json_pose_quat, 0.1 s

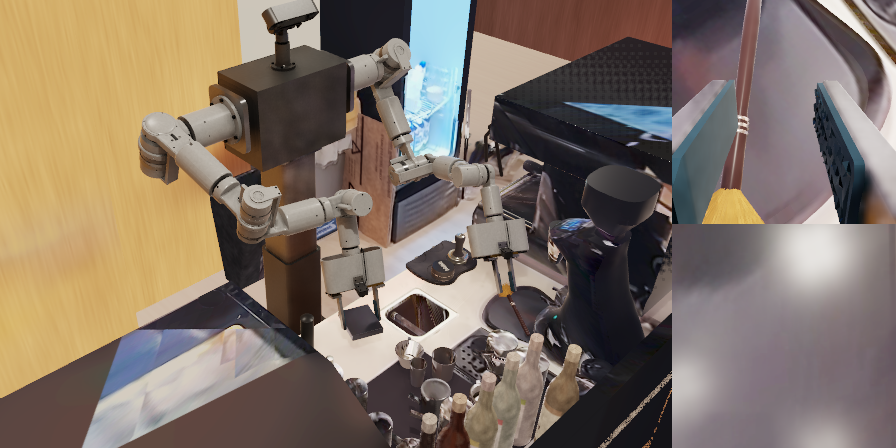R 450 -129 58, 38 -15 -91, -35 -94 1, 87. L 637 239 76, 58 -33 -74, -49 -87 0, 30. Base. Camera 1408 -1080 1282, -61 55 -56, 67 74 0
{"right": {"position": [0.450, -0.129, 0.058], "rotation": [0.043, 0.962, -0.174, 0.208], "gripper": 0.087}, "left": {"position": [0.637, 0.239, 0.076], "rotation": [0.094, 0.903, -0.238, 0.346], "gripper": 0.030}, "base": [0.000, 0.000, 0.000]}

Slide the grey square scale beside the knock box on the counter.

{"right": {"position": [0.450, -0.129, 0.052], "rotation": [0.037, 0.961, -0.168, 0.214], "gripper": 0.046}, "left": {"rotation": [0.095, 0.902, -0.238, 0.347]}}
